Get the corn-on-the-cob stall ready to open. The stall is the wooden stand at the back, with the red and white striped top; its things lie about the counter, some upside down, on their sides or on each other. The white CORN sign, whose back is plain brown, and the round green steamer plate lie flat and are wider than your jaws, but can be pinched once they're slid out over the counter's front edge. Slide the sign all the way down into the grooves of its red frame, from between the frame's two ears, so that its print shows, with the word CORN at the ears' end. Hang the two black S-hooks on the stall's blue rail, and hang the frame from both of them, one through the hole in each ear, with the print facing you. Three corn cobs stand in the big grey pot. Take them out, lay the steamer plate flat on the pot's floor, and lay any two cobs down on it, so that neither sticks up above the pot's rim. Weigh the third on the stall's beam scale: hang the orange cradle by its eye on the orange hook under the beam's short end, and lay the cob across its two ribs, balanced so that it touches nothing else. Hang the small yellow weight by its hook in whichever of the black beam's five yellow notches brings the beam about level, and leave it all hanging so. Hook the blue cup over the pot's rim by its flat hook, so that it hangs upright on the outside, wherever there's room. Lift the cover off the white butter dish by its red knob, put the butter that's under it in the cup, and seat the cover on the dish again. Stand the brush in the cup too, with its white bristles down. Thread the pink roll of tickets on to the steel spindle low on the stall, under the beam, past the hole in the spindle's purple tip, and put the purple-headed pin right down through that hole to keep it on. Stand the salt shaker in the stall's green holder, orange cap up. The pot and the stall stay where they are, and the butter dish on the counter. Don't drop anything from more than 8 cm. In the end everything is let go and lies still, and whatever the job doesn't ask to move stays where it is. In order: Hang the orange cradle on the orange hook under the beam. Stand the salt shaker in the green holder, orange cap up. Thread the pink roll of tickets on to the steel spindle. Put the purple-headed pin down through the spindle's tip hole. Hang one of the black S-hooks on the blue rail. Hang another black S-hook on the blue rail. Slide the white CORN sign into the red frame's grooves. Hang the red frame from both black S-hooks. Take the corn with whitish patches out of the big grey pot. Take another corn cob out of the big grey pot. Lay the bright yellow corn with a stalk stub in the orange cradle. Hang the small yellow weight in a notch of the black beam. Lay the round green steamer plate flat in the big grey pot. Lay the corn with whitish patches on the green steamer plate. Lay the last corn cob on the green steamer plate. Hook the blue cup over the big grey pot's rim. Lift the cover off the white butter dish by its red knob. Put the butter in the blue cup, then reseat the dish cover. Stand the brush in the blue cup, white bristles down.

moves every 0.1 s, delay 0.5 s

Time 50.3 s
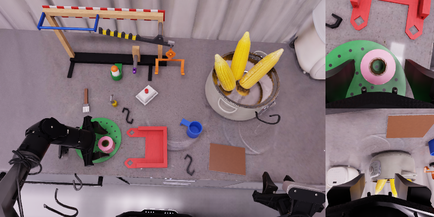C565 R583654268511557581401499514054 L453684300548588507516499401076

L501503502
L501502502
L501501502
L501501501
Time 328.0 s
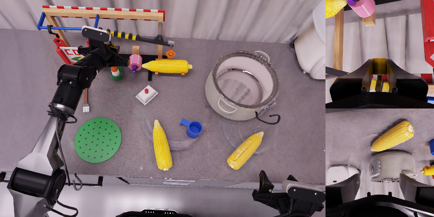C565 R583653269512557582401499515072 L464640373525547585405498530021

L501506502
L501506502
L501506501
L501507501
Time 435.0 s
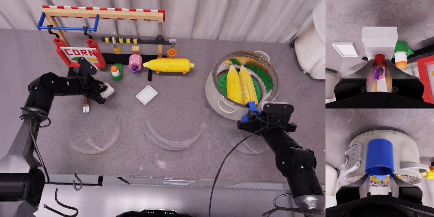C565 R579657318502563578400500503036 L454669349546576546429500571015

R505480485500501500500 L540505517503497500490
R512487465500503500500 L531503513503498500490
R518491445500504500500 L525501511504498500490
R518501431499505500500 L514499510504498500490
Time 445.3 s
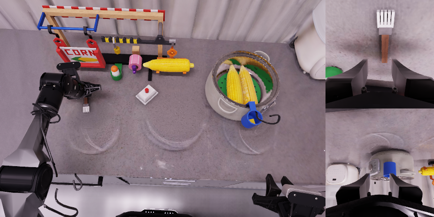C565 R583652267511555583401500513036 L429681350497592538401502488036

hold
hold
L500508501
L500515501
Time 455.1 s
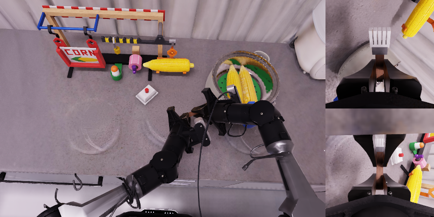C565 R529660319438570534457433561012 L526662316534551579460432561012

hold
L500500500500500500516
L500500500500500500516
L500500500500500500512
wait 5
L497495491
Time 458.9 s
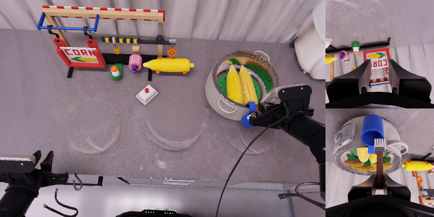C565 R576637316486569571402499481012 L423646281495557582401488502026

R507498506503502498490 L505509515498502496500
R505500504 L505509515498502496500
R503500503 L505508515498501496500
R501502501 L503507514499501497500
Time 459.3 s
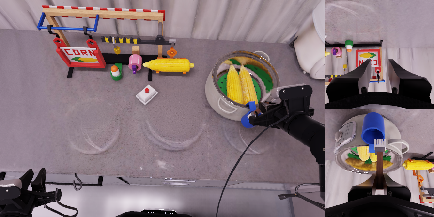C565 R576636316486568572402500482012 L420648272491553584400495493026

R501502501 L501504511
L500502507
L501501504
L500500501
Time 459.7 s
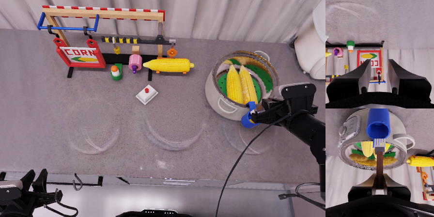C565 R578635318489565575401502484012 L421649272493554584400496494026

hold
hold
hold
R500503499498500500490
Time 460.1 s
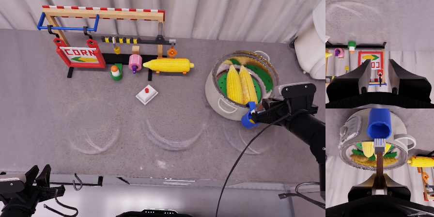C565 R578635318489565575401502484012 L422650275494555583400498494026

R500506499497500500490
R500506499496500500490
R499507498497500500490
R498508498
R498507498
R498508499
R498507500
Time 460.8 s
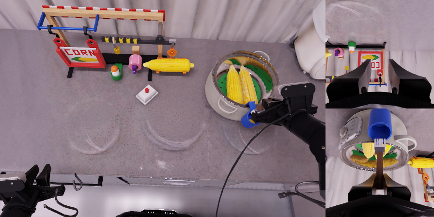C565 R579637319490567574401502484012 L422651275494555583400498494026

R498506500
R498507500
R497507500
R497506500
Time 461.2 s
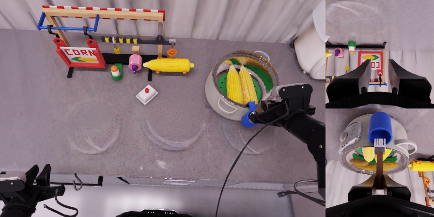C565 R579639318490568573401502484012 L422651275494555583400498494026

R496506501
R496507501
R496506500
R496507500
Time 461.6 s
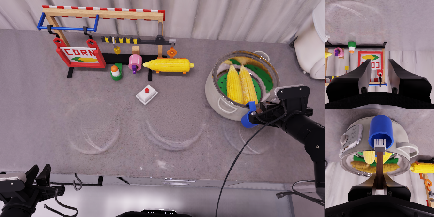C565 R580642318491568572401502485012 L422651275494555583400498494026

R496507500
R496506500
R496507501
R496507501
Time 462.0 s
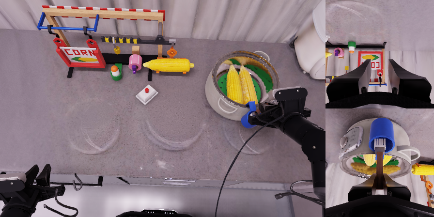C565 R580644319491568573401502485012 L422651275494555583400498494026

R496507501
R496508500
R496508500
R496508500
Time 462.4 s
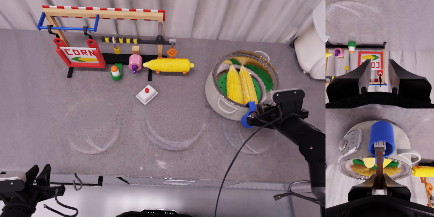C565 R580646319491568573401502485012 L422651275494555583400498494026

R496505500
R496502500
R496502500
R496502499
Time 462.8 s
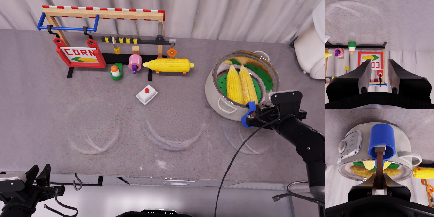C565 R580649319491568573401503485012 L422651275494555583400498494026

R496502499
R496502499
R496502499
R497502499
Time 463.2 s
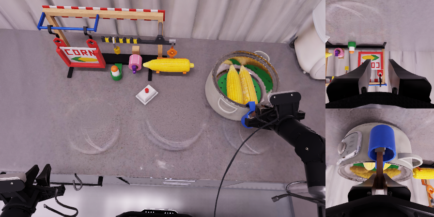C565 R580650319490567573401503485012 L422651275494555583400498494026

R498502499
R498502499
R499502499
R499502499
hold
R500500500
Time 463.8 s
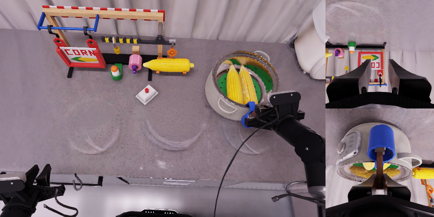C565 R579650319490567573401502484012 L422651275494555583400498494026

hold
hold
hold
R500500500500500500522
R500500500500500500522
R500500500500500500516
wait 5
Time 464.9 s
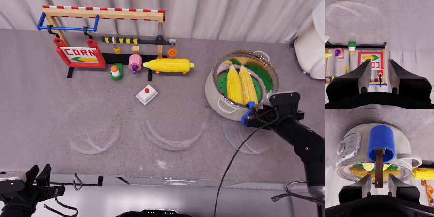C565 R579650319490568573401502484031 L422651275494555583400498494026

hold
R500490499
R500481497
R500472496
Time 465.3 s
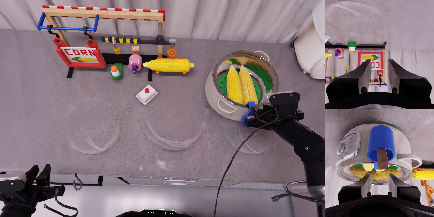C565 R579650319490568573401502484032 L422651275494555583400498494026

R502468496
R504471493
R504475491
R509482477502504499500
R515485464503506500500
R518495448504509500500
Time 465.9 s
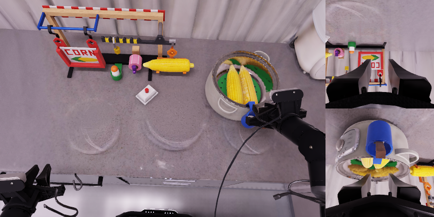C565 R578645319488568572401501484032 L422651275494555583400498494026

R519504439503511501500
R515515436503512501500
R513520437504513502500
R510527442504513502500
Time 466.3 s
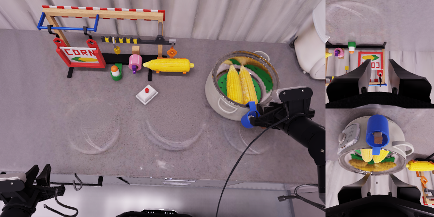C565 R579638315489567573401501484032 L422651275494555583400498494026

R509531448504512502500
R506530458505511502500
R504527466505510501500
R503520477505507500500
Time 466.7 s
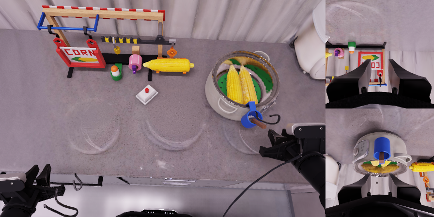C565 R582640290498564577400501497032 L422651275494555583400498494026

R504517485503506500500
R505511494501505500500
R505507501
R507504505
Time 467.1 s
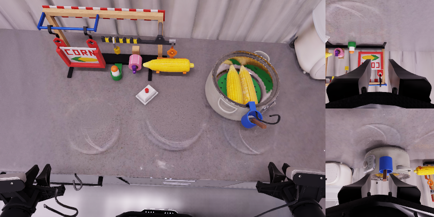C565 R582647273506559581400500507032 L422651275494555583400498494026

R508504506
R507504506
R506504506
R506504506
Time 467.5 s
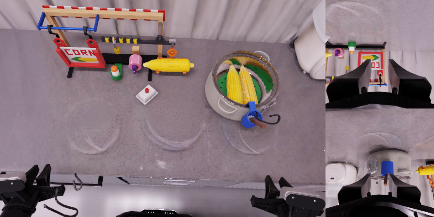C565 R581652266510555583401500512032 L422651275494555583400498494026

R504503504
R502502502
hold
hold
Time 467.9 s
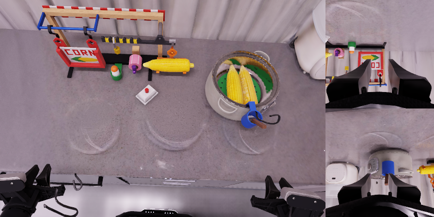C565 R581652266511554583401500513032 L422651275494555583400498494026

hold
hold
hold
hold
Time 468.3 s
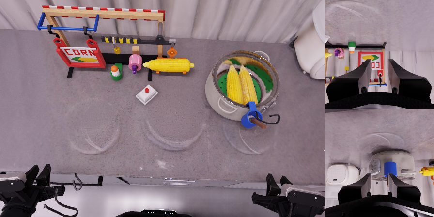C565 R583652267512555582401500514032 L422651275494555583400498494026

hold
hold
hold
hold
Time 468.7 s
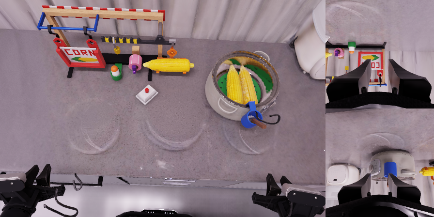C565 R583653267512556582401500514032 L422651275494555583400498494026

hold
hold
hold
hold
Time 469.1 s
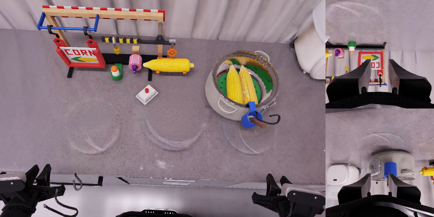C565 R583653267512556582401500514032 L422651275494555583400498494026

done
